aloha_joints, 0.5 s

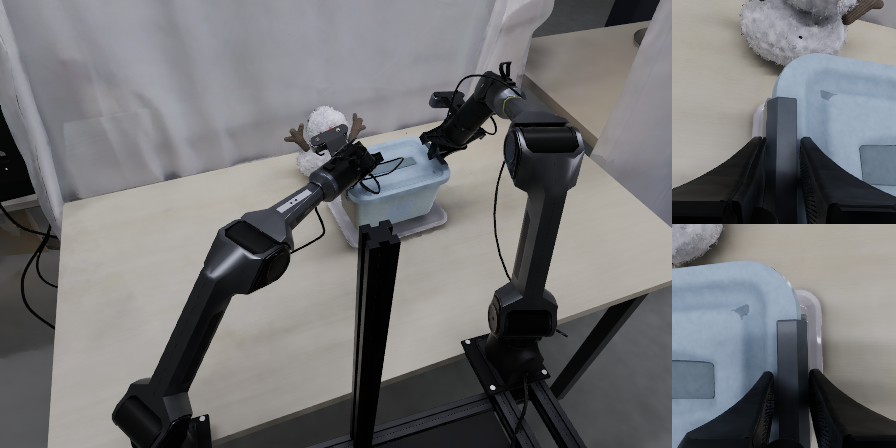R joints -16 111 -89 23 58 -29, 449 -358 159, 36 23 -90, 10 -97 -20, 22. L joints -55 139 -130 34 58 -75, 432 -121 160, 67 -11 -73, 8 -97 22, 22. Camera -323 118 838, 66 -20 -72, -29 -96 0
[-0.958, 2.428, -2.274, 0.595, 1.010, -1.304, 0.22, -0.288, 1.932, -1.553, 0.401, 1.006, -0.509, 0.23]

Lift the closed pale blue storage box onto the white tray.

[-0.955, 2.419, -2.280, 0.605, 1.000, -1.319, 0.00, -0.294, 1.931, -1.574, 0.410, 1.027, -0.512, 0.00]
